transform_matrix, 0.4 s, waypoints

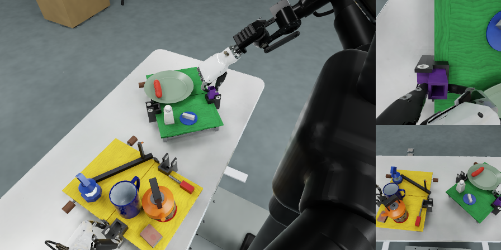R 396 -251 60, 0 0 -100, 69 72 0, 23, tips -16 120 199, -18 162 214, -29 117 165, -49 121 160, -70 124 156. L 381 332 33, -18 -60 -78, 98 -5 -19, 55, tips 19 93 206, 20 177 208, 30 114 157, 51 119 153, 72 124 149. Camera 112 398 697, 33 -55 -77, -86 -51 0
right matrix: -0.721 0.693 0.005 0.396 0.693 0.721 0.001 -0.251 -0.003 0.004 -1.000 0.060; gripper: 0.023; thumb: -0.016 0.120 0.199; index: -0.018 0.162 0.214; middle: -0.029 0.117 0.165; ring: -0.049 0.121 0.160; little: -0.070 0.124 0.156
left matrix: -0.071 0.981 -0.183 0.381 0.796 -0.055 -0.602 0.332 -0.601 -0.189 -0.777 0.033; gripper: 0.055; thumb: 0.019 0.093 0.206; index: 0.020 0.177 0.208; middle: 0.030 0.114 0.157; ring: 0.051 0.119 0.153; little: 0.072 0.124 0.149

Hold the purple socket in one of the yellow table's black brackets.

right matrix: -0.720 0.694 0.005 0.396 0.694 0.720 0.000 -0.251 -0.003 0.004 -1.000 0.060; gripper: 0.000
left matrix: -0.077 0.980 -0.184 0.387 0.789 -0.053 -0.612 0.344 -0.609 -0.192 -0.769 0.066; gripper: 0.062
